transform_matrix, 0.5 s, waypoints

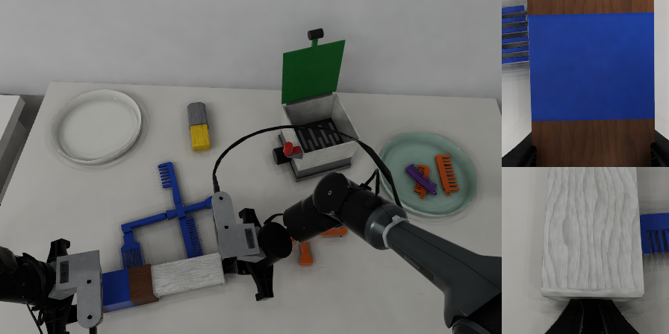R 280 78 24, -14 59 -80, 96 27 4, 13. L 215 301 33, 10 -28 -95, -96 -29 -1, 52. Camera 89 31 688, 50 4 -86, 7 -100 0
right matrix: -0.239 0.961 -0.137 0.280 0.761 0.273 0.588 0.078 0.603 0.036 -0.797 0.024; gripper: 0.013
left matrix: 0.270 -0.958 0.099 0.215 -0.915 -0.287 -0.284 0.301 0.300 -0.014 -0.954 0.033; gripper: 0.052

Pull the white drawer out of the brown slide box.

right matrix: -0.220 0.963 -0.155 0.283 0.763 0.268 0.587 0.054 0.607 0.011 -0.794 0.021; gripper: 0.000
left matrix: 0.267 -0.959 0.098 0.215 -0.916 -0.285 -0.284 0.301 0.300 -0.014 -0.954 0.033; gripper: 0.011
